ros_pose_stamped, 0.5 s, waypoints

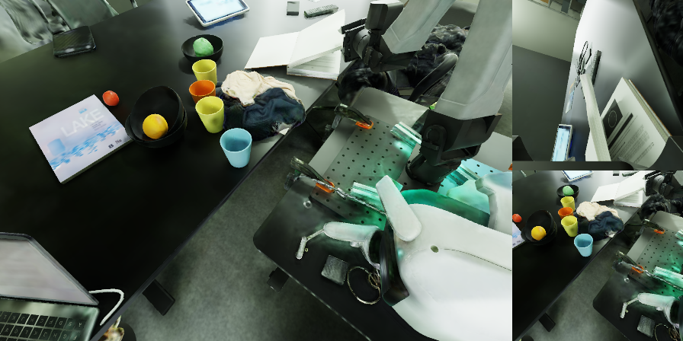R 359 -314 124, 52 -82 -23, -41 0 -91, 46. Camera 121 392 464, 36 -40 -85, -78 -63 -4
pose: {position: {x: 0.3593, y: -0.3143, z: 0.1239}, orientation: {x: -0.347, y: 0.704, z: -0.616, w: 0.068}}
gripper: {position: 0.0465}

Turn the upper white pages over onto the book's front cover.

pose: {position: {x: 0.3602, y: -0.3207, z: 0.0992}, orientation: {x: -0.332, y: 0.679, z: -0.652, w: 0.065}}
gripper: {position: 0.0458}
